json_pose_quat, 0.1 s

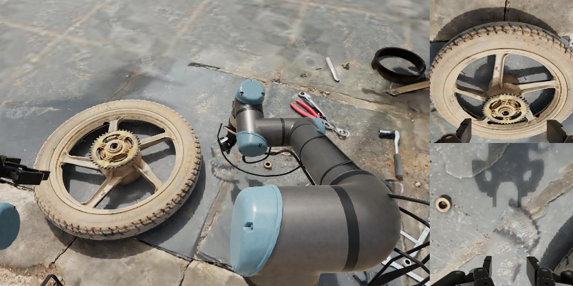R 630 -57 130, 16 12 -98, -59 81 0, 46. L 333 420 348, 54 -16 -83, 29 96 0, 87. Camera -29 -69 966, 63 7 -78, 12 -99 0
{"right": {"position": [0.630, -0.057, 0.130], "rotation": [0.093, -0.309, 0.946, 0.031], "gripper": 0.046}, "left": {"position": [0.333, 0.420, 0.348], "rotation": [0.291, 0.138, 0.946, -0.041], "gripper": 0.087}}

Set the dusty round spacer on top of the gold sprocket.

{"right": {"position": [0.640, -0.158, 0.093], "rotation": [0.094, -0.309, 0.946, 0.031]}, "left": {"position": [0.331, 0.421, 0.352], "rotation": [0.295, 0.138, 0.945, -0.042]}}
